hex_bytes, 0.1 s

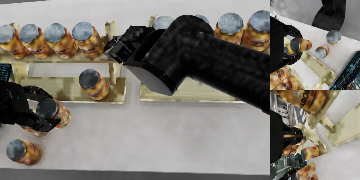R -200 701 403, -56 69 46, -63 0 -78, 0. L -363 722 240, 31 94 13, -42 1 91, 64. Camera 853, -18 92 36, 98 19 0

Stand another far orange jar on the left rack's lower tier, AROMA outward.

7F87FA7FE800800800FFF7ED8097E07BB805734779
